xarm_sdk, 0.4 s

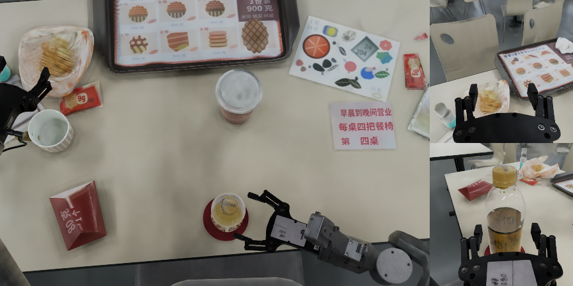R 218 -49 115, 39 91 -11, 92 -40 0, 69. L 466 321 244, 93 -28 -26, -29 -96 -2, 70. Camera 113 17 1078, 25 -1 -97, -5 -100 0
right.set_servo_cartesian([218.3, -49.3, 114.8, -178.2, -83.8, 64.8])
right.set_gripper_position(844)
left.set_servo_cartesian([466.4, 320.9, 244.5, -176.0, -74.9, -20.8])
left.set_gripper_position(850)

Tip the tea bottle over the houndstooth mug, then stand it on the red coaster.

right.set_servo_cartesian([205.6, -71.7, 142.0, -179.4, -83.3, 66.6])
right.set_gripper_position(850)
